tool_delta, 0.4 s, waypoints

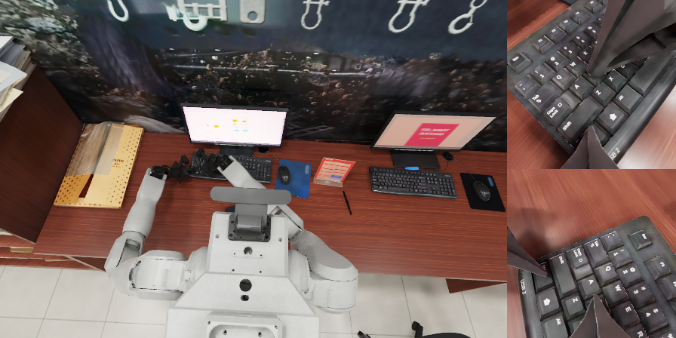R -246 1294 770, -66 67 34, 47 2 88, 0. L -305 1301 740, 63 63 45, 59 0 -81, 0. Camera 1331, 2 86 50, 100 -2 0

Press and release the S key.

R493504503499500500500 L498501501500499499500
